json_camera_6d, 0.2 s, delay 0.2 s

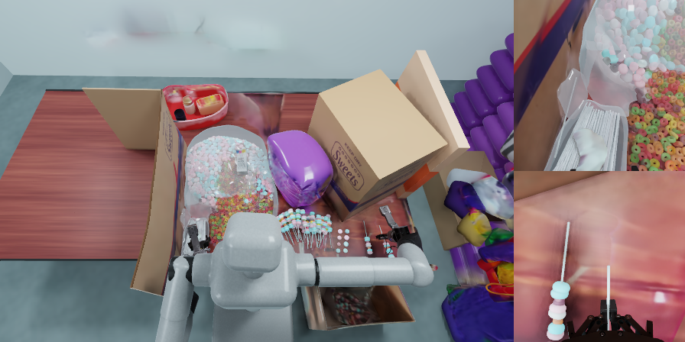R 660 338 1416, 11 21 97, 97 -21 -6, 3. L -290 347 1357, -22 -24 94, 96 -25 16, 70. Camera 1467, 2 -48 -87
{"right": {"position": [0.660, 0.338, 1.416], "rotation": [-0.196, -0.953, 0.233, 0.975, -0.215, -0.060], "gripper": 0.003}, "left": {"position": [-0.290, 0.347, 1.357], "rotation": [-0.193, -0.938, -0.287, 0.957, -0.245, 0.157], "gripper": 0.070}}

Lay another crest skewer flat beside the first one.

{"right": {"position": [0.688, 0.319, 1.477], "rotation": [-0.015, -0.970, 0.244, 0.987, -0.053, -0.151], "gripper": 0.000}, "left": {"position": [-0.290, 0.347, 1.357], "rotation": [-0.194, -0.938, -0.287, 0.957, -0.246, 0.156], "gripper": 0.070}}
